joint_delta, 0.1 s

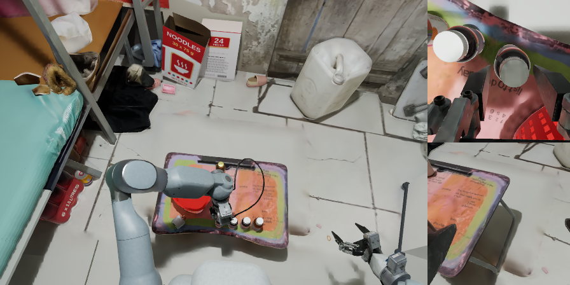R joints -133 50 110 121 53 -33 -51, 303 -457 289, 76 31 -57, 37 -93 -1, 101. L joints 129 76 -76 -103 -28 -4 51, 342 7 102, -16 -6 -98, -34 94 -1, 41. Camera 57 42 1304, 49 2 -87, 8 -100 2

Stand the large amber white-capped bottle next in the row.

L501498500499502499498502
